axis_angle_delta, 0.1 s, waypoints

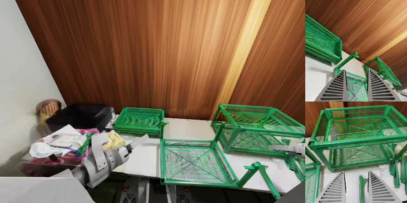R 84 -579 218, 63 -17 -76, -25 -97 1, 59. L 98 77 265, 75 -60 -28, -25 -64 72, 54. Base. Camera -235 24 659, 87 1 -50, 1 -100 0

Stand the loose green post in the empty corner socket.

right position: -1.2 -1.4 -8.4; rotation: 0.33 0.93 -0.15 10.0; gripper: 6.0
left position: -0.6 -4.1 -0.2; rotation: 0.55 -0.27 -0.79 14.1; gripper: 5.5
base: 0.0 0.0 0.0
